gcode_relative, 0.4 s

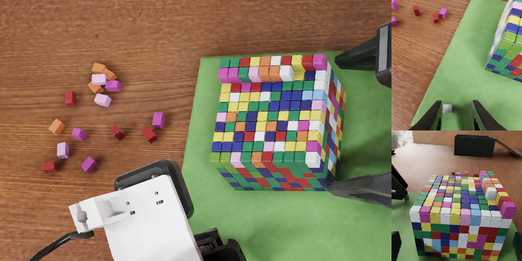R 327 -2 40, -5 99 -10, 100 6 5, 95. L 230 102 30, 70 27 -66, 38 -92 3, 26. Camera 25 -203 698, 37 41 -83, 18 -91 -37

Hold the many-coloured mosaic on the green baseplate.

T1 G91 G1 X1.1 Y8.1 Z-0.5 A0.1 B0.2 C0.1 S94.8
T2 G91 G1 X0.0 Y-0.9 Z-2.7 A-0.1 B0.1 C0.0 S25.3
